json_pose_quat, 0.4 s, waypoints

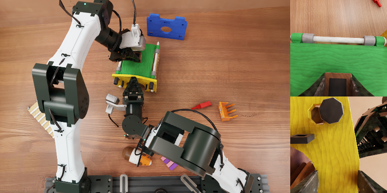R 341 70 105, 100 0 1, -1 -1 100, 45. L 429 57 131, -11 -66 -74, -99 17 0, 26. Camera 50 10 786, 33 3 -94, -1 -100 -4
{"right": {"position": [0.341, 0.070, 0.105], "rotation": [0.501, 0.499, 0.494, 0.506], "gripper": 0.045}, "left": {"position": [0.429, 0.057, 0.131], "rotation": [0.272, 0.600, -0.715, 0.231], "gripper": 0.026}}

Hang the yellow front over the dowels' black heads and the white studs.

{"right": {"position": [0.341, 0.070, 0.102], "rotation": [0.500, 0.500, 0.495, 0.505], "gripper": 0.064}, "left": {"gripper": 0.000}}
